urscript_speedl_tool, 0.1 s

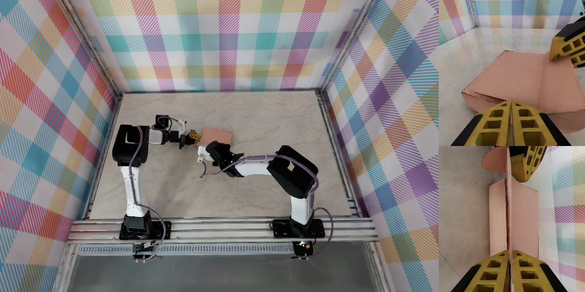R -20 897 510, -21 61 77, 15 -75 64, 1. L -115 912 578, 97 24 10, 11 -1 -99, 0. Camera 963, -1 86 50, 100 1 0

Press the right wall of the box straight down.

speedl(in_tool([0.012, 0.021, -0.013, 0.09, -0.01, 0.02]), a=5) # right
rq_move(255) # right
speedl(in_tool([0.000, 0.000, 0.000, 0.00, 0.00, 0.00]), a=5) # left
rq_move(255) # left
